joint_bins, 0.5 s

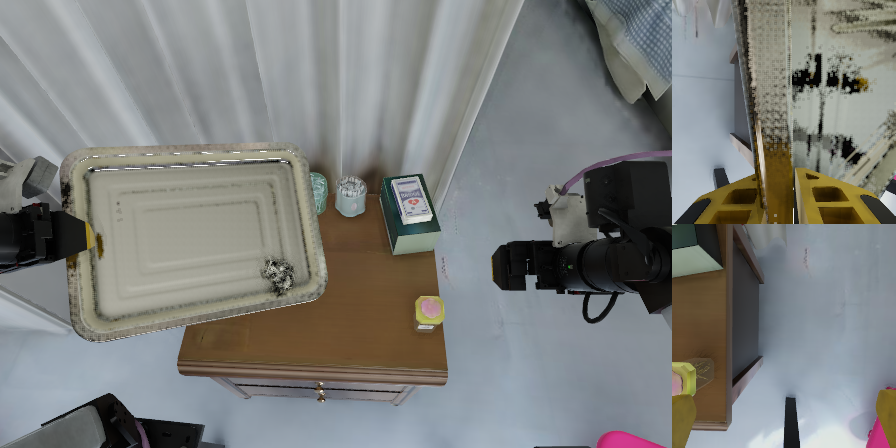R joints 6 69 67 -63 0 0, 270 -284 195, 41 4 -91, 10 -100 -1, 94. L joints 32 70 78 -84 32 18, 228 349 252, 46 -34 -82, 7 -90 42, 9. Camera 5 -13 697, 53 5 -85, 9 -100 0

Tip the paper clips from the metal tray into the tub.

128 128 128 128 128 128 254 132 115 150 145 103 99 0
